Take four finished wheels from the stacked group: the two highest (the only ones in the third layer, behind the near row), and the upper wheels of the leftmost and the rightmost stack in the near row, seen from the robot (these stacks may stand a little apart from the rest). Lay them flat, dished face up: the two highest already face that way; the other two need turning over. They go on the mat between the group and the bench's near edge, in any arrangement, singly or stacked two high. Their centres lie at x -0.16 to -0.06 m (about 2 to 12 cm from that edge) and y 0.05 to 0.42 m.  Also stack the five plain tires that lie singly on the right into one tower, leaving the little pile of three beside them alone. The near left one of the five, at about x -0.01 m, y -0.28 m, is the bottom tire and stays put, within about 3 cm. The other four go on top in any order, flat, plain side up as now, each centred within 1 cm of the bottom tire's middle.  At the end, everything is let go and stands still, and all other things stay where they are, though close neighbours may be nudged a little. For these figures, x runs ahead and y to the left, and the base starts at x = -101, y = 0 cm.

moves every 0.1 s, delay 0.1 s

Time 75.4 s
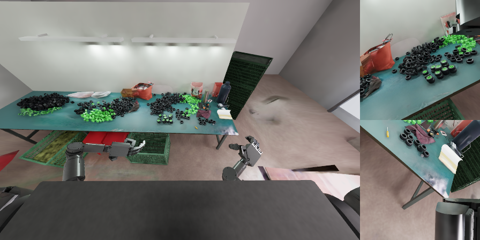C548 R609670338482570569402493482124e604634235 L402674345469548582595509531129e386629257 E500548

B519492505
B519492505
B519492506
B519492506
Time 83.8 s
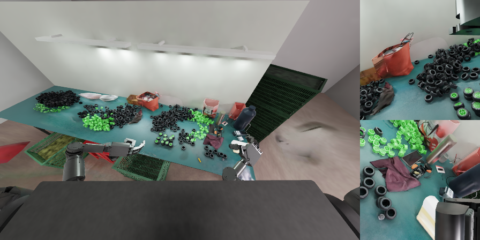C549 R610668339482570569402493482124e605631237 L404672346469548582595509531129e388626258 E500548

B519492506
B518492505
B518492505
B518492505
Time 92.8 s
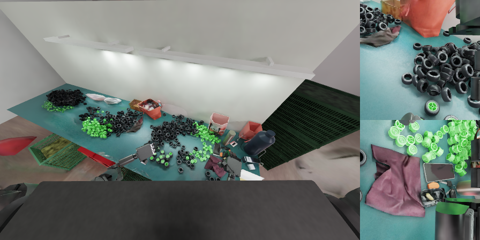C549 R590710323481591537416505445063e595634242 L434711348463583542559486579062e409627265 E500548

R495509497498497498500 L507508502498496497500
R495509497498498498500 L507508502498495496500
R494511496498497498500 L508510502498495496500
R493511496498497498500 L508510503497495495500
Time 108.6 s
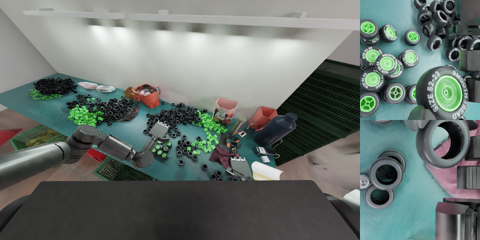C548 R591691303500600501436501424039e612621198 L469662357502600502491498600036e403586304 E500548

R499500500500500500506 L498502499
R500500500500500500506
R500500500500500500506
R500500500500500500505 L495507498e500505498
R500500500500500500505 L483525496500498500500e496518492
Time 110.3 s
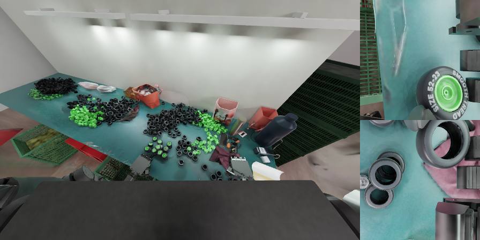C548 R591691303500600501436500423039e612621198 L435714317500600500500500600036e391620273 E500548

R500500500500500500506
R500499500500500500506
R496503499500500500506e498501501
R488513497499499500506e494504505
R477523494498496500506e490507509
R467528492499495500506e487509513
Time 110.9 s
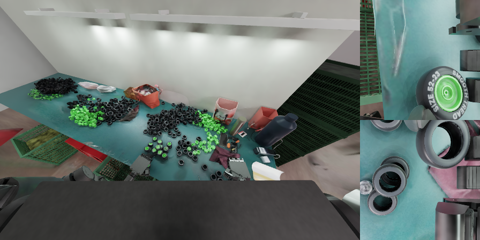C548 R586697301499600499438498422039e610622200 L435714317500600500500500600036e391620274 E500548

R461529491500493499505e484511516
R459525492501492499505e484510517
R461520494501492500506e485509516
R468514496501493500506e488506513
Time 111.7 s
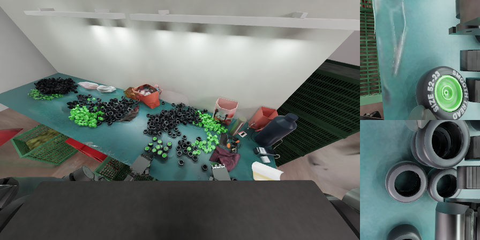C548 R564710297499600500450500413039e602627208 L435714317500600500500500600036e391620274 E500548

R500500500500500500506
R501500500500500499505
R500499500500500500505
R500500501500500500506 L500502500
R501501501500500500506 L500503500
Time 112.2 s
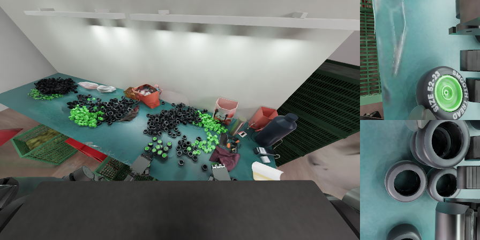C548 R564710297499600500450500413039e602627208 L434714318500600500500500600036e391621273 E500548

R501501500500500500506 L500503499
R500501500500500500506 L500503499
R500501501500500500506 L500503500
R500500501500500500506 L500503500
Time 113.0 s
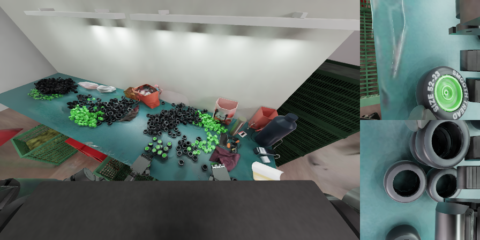C548 R564711297499600500450500413039e602628209 L434716318500600501500499600036e393622271 E500548

R500502500500500500506 L500502500
R500502500500500500506 L500502500
R500502501500500500506 L500502500
R500502501500500500506
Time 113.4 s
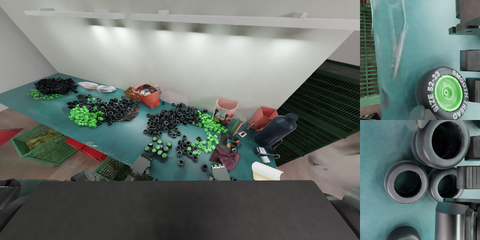C548 R564712297499600500450499413039e602628209 L434716318500600501500499600036e393622271 E500548

R500502500500500500506 L500502500
R500502500500500500505 L500502500
R500502500500500500506 L501502499
R500501500500500500506
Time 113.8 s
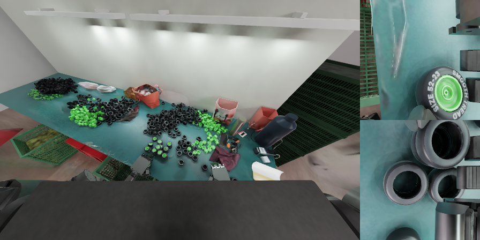C548 R564712297500600500451500413039e602628210 L434717318500600501500499600036e394623270 E500548

R500500500500500500506
R500500500500500500506
R500500500500500500506
R500500500500500500533 L500500500500500500529
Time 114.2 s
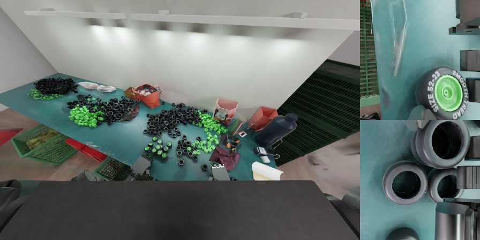C548 R564712297500600500451500413039e602628210 L434717318500600501500499600036e394623270 E500548

R500500500500500500533 L500500500500500500529
R500499500500500500512 L500500500500500500512
hold
R500495500 L500495500
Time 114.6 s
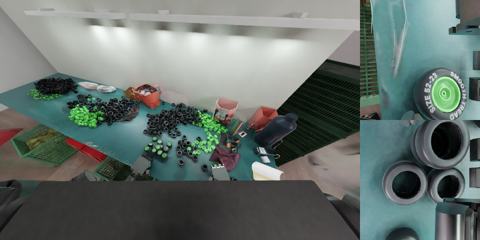C548 R564712297500600500451500413060e602628209 L434717318500600501500499600058e393622271 E500548

R500491500 L500490500
R500480500 L500470501
R500470499 L499453501
R500467499 L498446503
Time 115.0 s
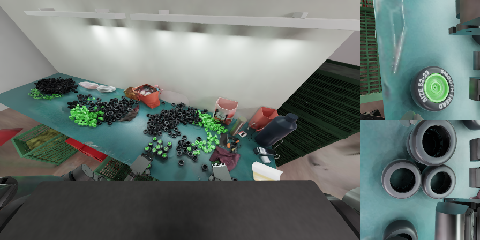C548 R564704298500600501450501413060e603626205 L436706317500600500500500600059e388616278 E500548

R500468499 L498446502
R499482499 L498469503
R499495498 L498492503
hold
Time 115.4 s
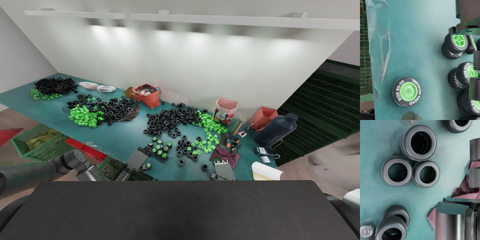C548 R565696298500600500450500414060e604623200 L435692319501600501500499600059e383607287 E500548

hold
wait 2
L504501504e503501500
L512504516501500500500e509502501
L521507531503501500500e516503502
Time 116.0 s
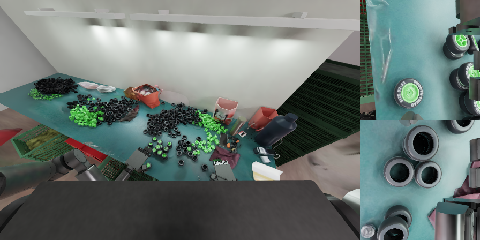C548 R564696297500600500450500413060e604623199 L437694320500600501500499600059e385608287 E500548

L527509542e522503502
L527509550502499500500e526503503
L523508552501496500500e528503502
L517507550499495500500e527501501
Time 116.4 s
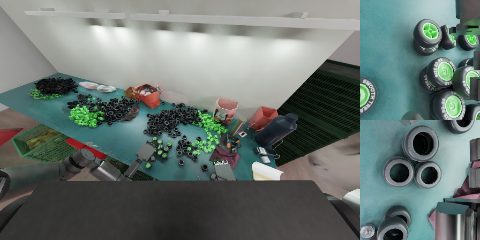C548 R565696297500600500450500413060e604623199 L447697341500600505498495600059e393609288 E500548

L512506542497495500500e523500501
L506504532497495500500e518500500
L503503518498496499500e512500499
L501501507e506501499
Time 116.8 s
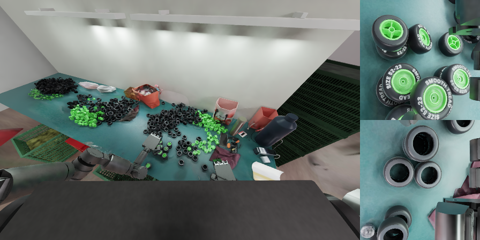C548 R565696297500600500450500413060e604623199 L450699355500600501491499600059e401609289 E500548

hold
hold
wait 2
R499499503501499500500e501501502
R494496508504496501500e507503508
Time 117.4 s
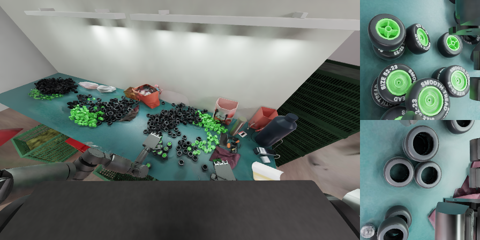C548 R564696297499600500450500413060e606624201 L450699355500600501491499600059e402609289 E500548

R488492515507492502500e515505515
R484488520509487503500e523506522
R481485522510483504500e530506528
R480484521511479503500e534504535
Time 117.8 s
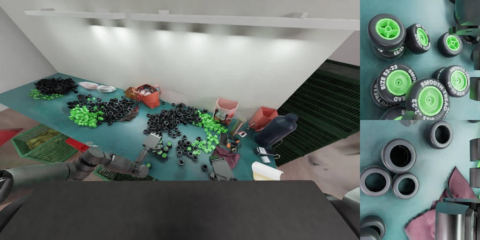C548 R557691305492599512466508406060e614625209 L450699355500600501491499600059e402609289 E500548

R480485518511476502500e537501540
R483488512510474501500e539497545
R489492506508473500500e541492548
R499497501505473498500e540486549
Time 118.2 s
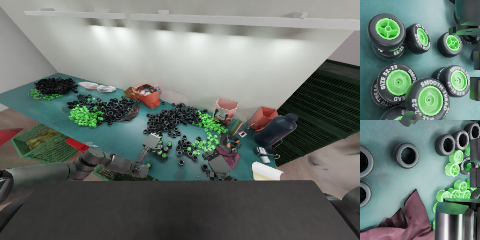C548 R549686310481596520502521402060e629624226 L450699355500600501491499600059e402609289 E500548

R510502497503473495500e539480547
R520507494501474493500e537475545
R530510493498477491500e533471541
R538511493496480489500e530468536
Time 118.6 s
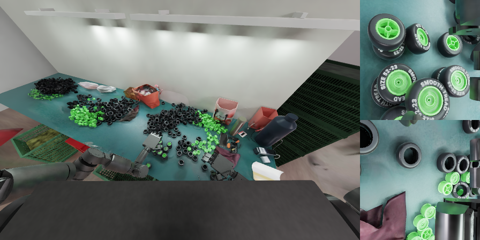C548 R555688307482598513539519410060e644615244 L450699355500600501491499600059e402609289 E500548

R543511494495483489500e525468531
R544510495495486489500e521470525
R541507497496490490500e516474518
R532504498497494493500e512480512
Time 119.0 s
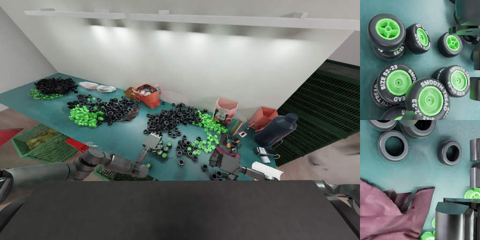C548 R573693304495600502559504419060e653604255 L450699355500600501491499600059e402609289 E500548

R519502499498497495500e506488507
R507500500e503495503
hold
hold
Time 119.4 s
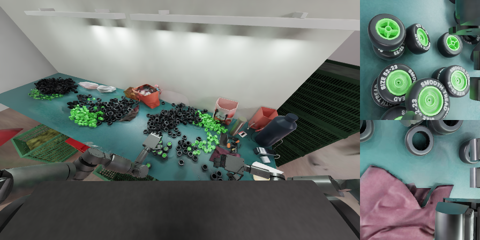C548 R578693304500600500561500421060e656600258 L450699355500600501491499600059e402609289 E500548

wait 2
R500506500500500500496 L500500500500500500496
R500512499
R500511499
R499510499
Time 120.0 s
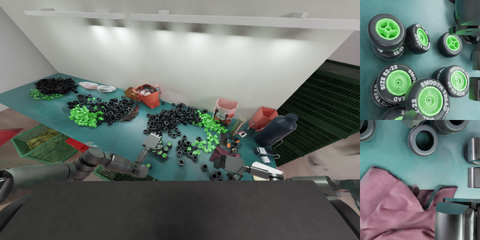C548 R578697303500600500561500421055e654602258 L450699355500600501491499600057e402609289 E500548

R499513500
R499514500
R499512500
R500511500e505514500 Le488505513
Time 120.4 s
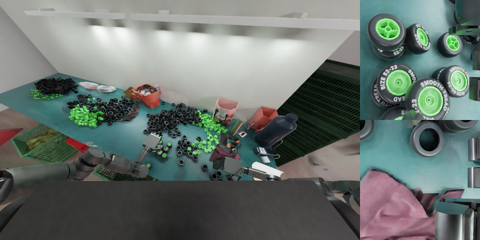C548 R578703303501600501561500421055e651606257 L450699355500600501491499600057e401609289 E500548

R500509501e507512500 Le488505513
R500510501e503512500 L499502500e494505509
R500509500e507512500 L501500499e491505513
R499508500e508512500 L501499498e490504514
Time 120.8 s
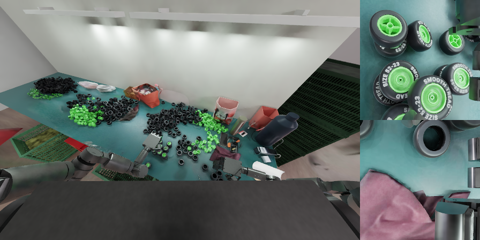C548 R579703304500600501560501420055e651606258 L452697356501600500491500600056e401607292 E500548

R500509500e504511500 Le494503510
R500507501e502508500 L500498499e496501508
R500506501e509511500 L501499499e491504513
R501507500
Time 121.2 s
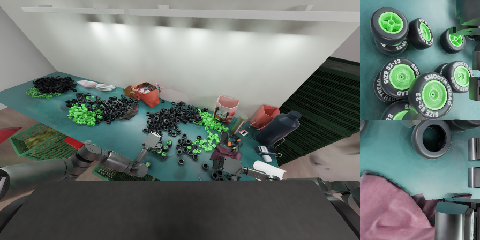C548 R579703305500600501561501421055e653607259 L453695355501600500490500600056e400606293 E500548

R500506500e503507500 L500498499e495501507
R500505500e503507500 L500498498e496501508
R500504501e504506500 L500498499e496501507
R500504501e510509500 L501499499e492505512
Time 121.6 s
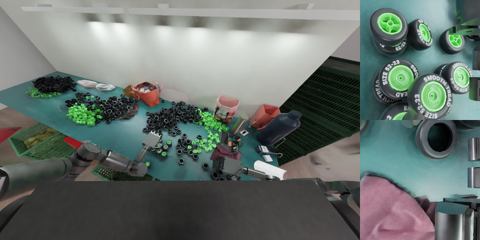C548 R579703304500600501561501421055e653607259 L453693355501600500490500600056e399605294 E500548

R501506500
R500504500e504506500 Le497502507
R500503500e505505500 L500498499e498500507
R500502500e505505500 L500499499e498501507
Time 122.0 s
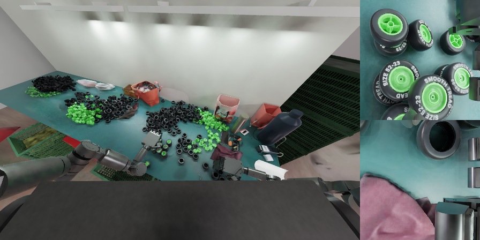C548 R577697303501600501561500421055e650601258 L450686354501600500490500600056e396599293 E500548

R500503501e505505500 L500501499e499503505
R500503501e504505500 L501502500e499504505
R499503500e505505500 L501502500e499504505
R500503500e505505500 L500502499e499503505
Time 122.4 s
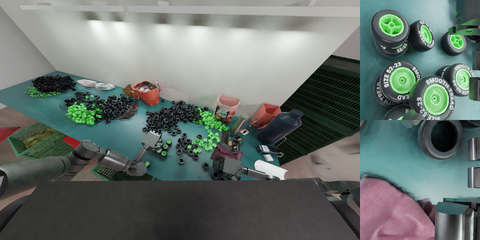C548 R577699303501600501561500421055e650602258 L449687354500600500490500600056e396599293 E500548

R500503501e505505500 L500502500e499503505
R501504501 L500503501
R500503500 L500502500
R500503500e505505500 Le496504504
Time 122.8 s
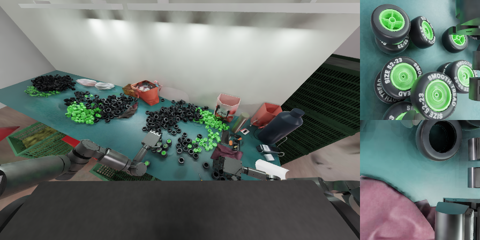C549 R581703305501600501562500421055e655607260 L454691356500600501490499599056e400604296 E500548

Re505504500 Le496504505
Re506504500 Le497503506
Re506503500 Le498502506
Re506503500 Le499502506
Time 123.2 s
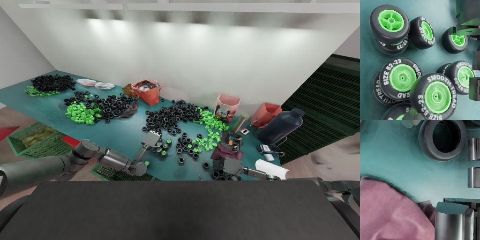C549 R581704305501600501562500421055e655608260 L454692356501600501490500600056e400604296 E500548

Re506503500 Le498502506
Re506503500 Le498503506
Re506503500 Le499502506
Re506503500 Le499502506
Re506503500 Le499503506
R500502500500500500500 L500503500
R500503500 L500504500
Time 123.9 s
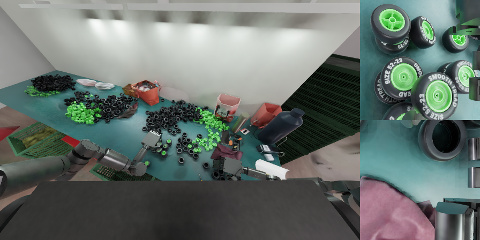C549 R581704305501600501561500421056e655608260 L454692356500600501490500600056e400604295 E500548

R499502501 L500502500
R500503500 L500502500
R500503500 L500503500
R500503500 L500503500
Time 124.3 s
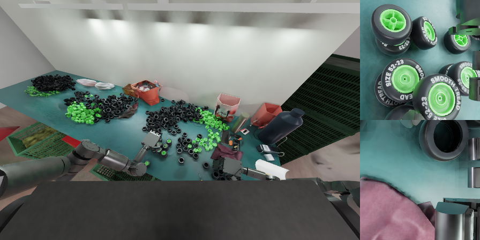C549 R581705305501600501561500421056e654608260 L453693356500600500490500600056e400605295 E500548

R500503500 L500502500
R500503501 L500502500
R500503500 L501503500
R500503500 L501503500
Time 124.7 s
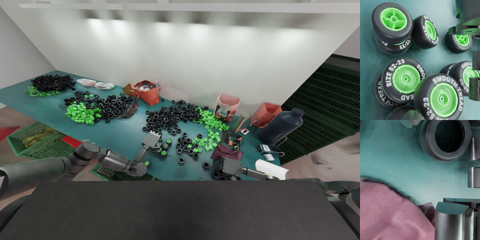C549 R581706305501600501561500421056e653609260 L454694356500600500490500600056e401606294 E500548

R500503500 L500503500
R500503500 L500503500
R500503500 L500503500
R500503500 L500503500
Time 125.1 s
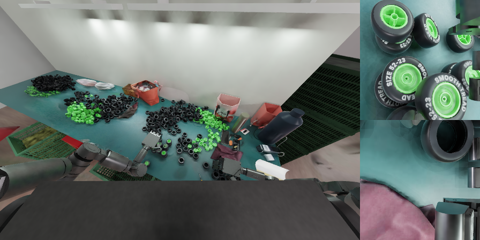C549 R581707305501600501561500421056e652610260 L454695356500600500490500600056e401606294 E500548

R500503500 L500502500
R500503501 L500502500
R500502501
hold
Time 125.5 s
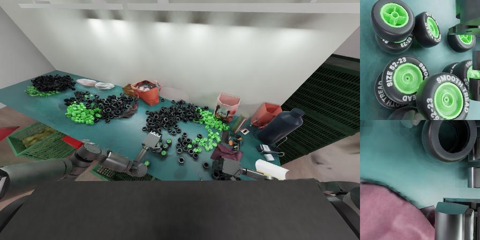C549 R581708305501600501561500421056e652610260 L453696356500600500490500600056e401607293 E500548

hold
hold
hold
R500501500500500500490 L501501499500500500490
R500501500500500500490 L500501499500500500490
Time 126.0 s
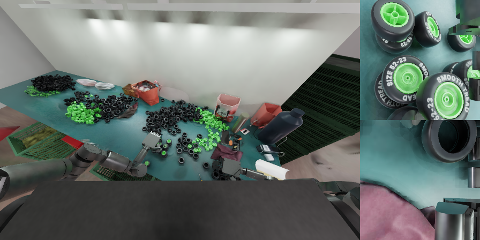C549 R581708305501600501561500421047e652610260 L454696356500600500490500600046e402607293 E500548

R500500500500500500495 L500501500500500500494
R500500500500500500490 L500500500500500501488
hold
R500501500500500500505 L500501500500500500505
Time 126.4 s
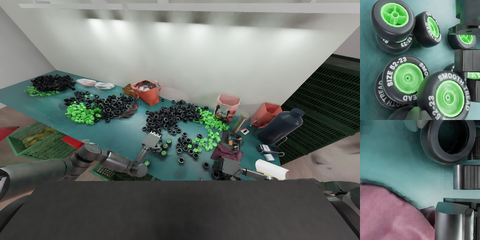C549 R581708305501600501561500421038e652610260 L454696356500600501490499600037e401607294 E500548

R502496501500500500505 L500496500500500500505
R503490501500500500505 L500490500500500500505
R502478500500500500505 L495472497
R501469500500500500505 L490456493
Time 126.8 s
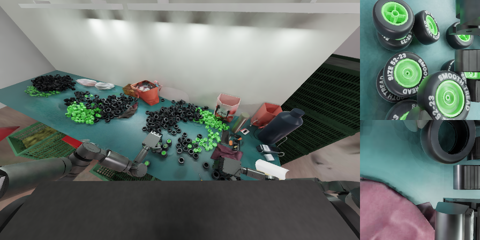C549 R581702306500600502561501421038e655607260 L454690354501600500490500600037e398603296 E500548

R501466499500500500505 L478458485
R501466499500500499505e520479487 L468467476
R501466499499500499505e518479487 L463469473
R501467497500500500505 L464469472
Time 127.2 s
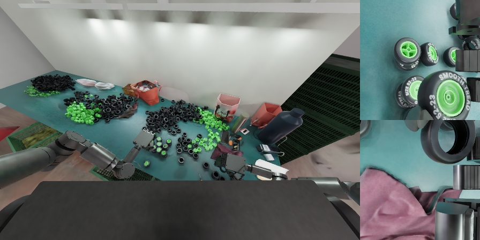C549 R581687306501600502561501421038e663598257 L443675344501600499491501600037e386592301 E500548

R501481498500500500505 L479482485
R501496499499500500505 L494495498
R500501500499500500505
R500500500500500500505
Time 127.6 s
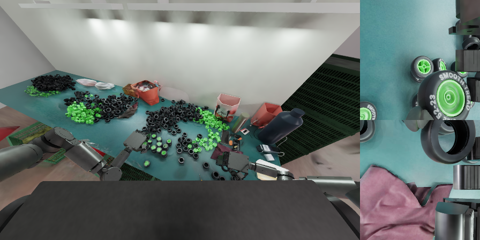C549 R581682306500600502561501421037e666593256 L437670341500600501490499600037e380588301 E500548

R500500500500500500505
R500501500500500500505
R500500500500500500505 L498505499e500504498
R500500500500500500505 L492516498e500512494
R500500500500500500505 L485530496501500500500e500521489
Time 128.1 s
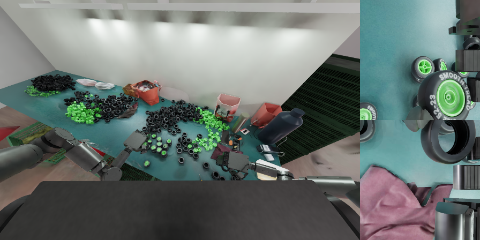C549 R581682306501600502561501421037e666593256 L436672341500600501490499600037e380591299 E500548

R500500500500500500505 L480541491502501500500e500529483
R500501500500500500505 L476548484e499533478
R500500500500500500505 L475549478500503500500e499533476
R500500500500500500505 L476546474499505500500e498530475
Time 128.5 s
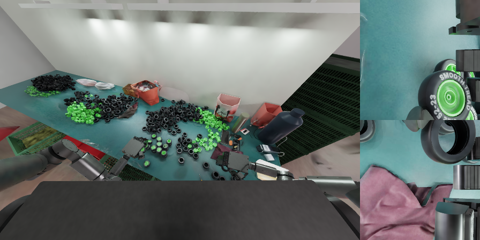C549 R581682306501600502561501421037e666593256 L427691336502600502492498600037e380602292 E500548

R500500500500500500505 L479540474499505501500e498525476
R500500500500500500505 L484531476499505501500e499520480
R500500499500500500505 L490518484499503501500e499511488
R500500500500500500505 L496507494e499504496
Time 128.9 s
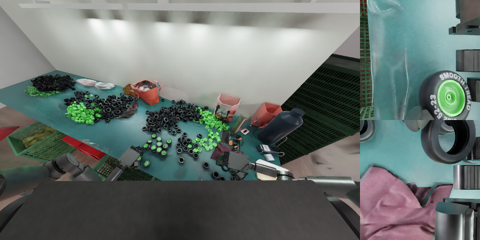C549 R581682306501600501561501421037e666593256 L420705326500600500499500600037e379611284 E500548

R500501500500500500505 L500502498
R500500500500500500505
R500500500500500500505
R500500500500500500505
R497500500501500501505e499503498
R487500501502502503505e496511494
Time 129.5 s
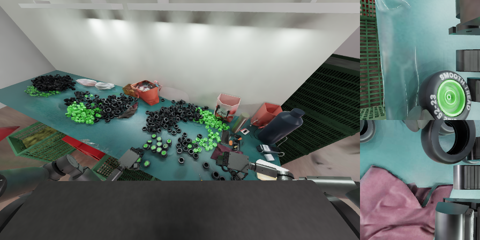C549 R581682306500600501561501421037e665595255 L420705326500600500499500600037e379612283 E500548

R475500501503505506505e490521488
R465499501504508508505e485530481
R459497502504511510506e479536473
R458495504504514511505e472540466
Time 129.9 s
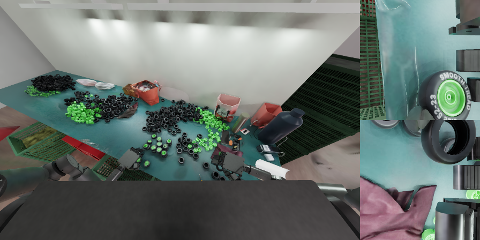C549 R568682307490599509551513415037e659605247 L420705326500600500499500600037e379612283 E500548

R461494506504518511505e465540459
R468495506503521510505e459537453
R477497506501524508505e453532448
R487501504498526506500e448525445
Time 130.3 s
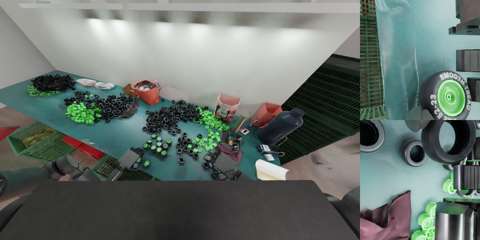C549 R555680310482596520522523405037e643620229 L420705326500600500499500600037e379612283 E500548

R498505501495527504500e444517445
R508511496493528501500e443508447
R515515490491527499500e443501451
R520518484490525498500e445494457
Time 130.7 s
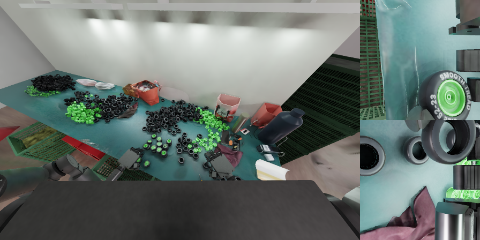C549 R558684309490598517482516403037e621624208 L420705326500600500499500600037e379612283 E500548

R522520480489523497500e449490464
R521519478489519497500e455488471
R518516478490515498500e464487478
R514512481492511498500e473490485
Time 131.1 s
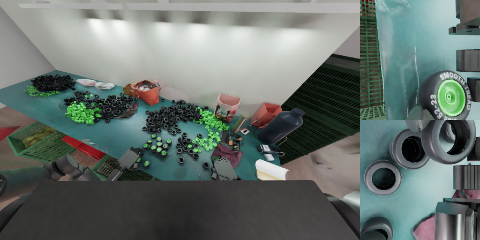C549 R567691300498600504456503410037e603621195 L420705326500600500499500600037e379612283 E500548

R508507489496507499500e484494492
R502503496499503499500e494498498
hold
hold
